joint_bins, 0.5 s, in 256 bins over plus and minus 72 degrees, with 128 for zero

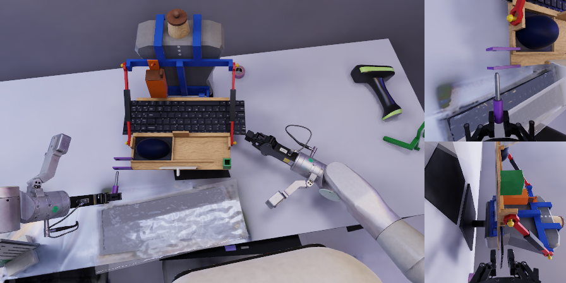R joints -9 39 -20 -89 -68 -28 -27, 423 -149 98, 68 73 1, -2 0 100, 17. L joints -68 85 88 -111 -116 51 2, 337 243 104, 16 -54 -82, -21 -84 51, 13. Camera 124 29 848, 38 -9 -92, -22 -98 0

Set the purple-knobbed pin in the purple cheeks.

128 128 128 128 128 128 128 69 128 126 128 130 127 129 129 0
